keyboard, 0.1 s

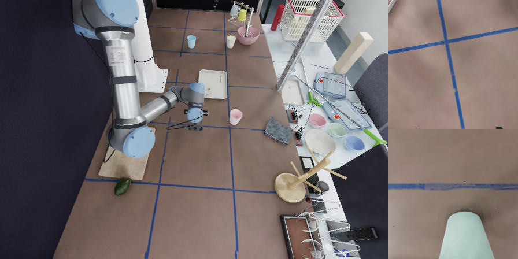R 37 932 774, 5 72 69, -100 0 7, 88. L 210 797 1906, -7 100 1, -23 -1 -97, 88. Camera 1004, 2 83 56, 100 -2 0

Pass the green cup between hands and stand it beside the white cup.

R> f1 w1
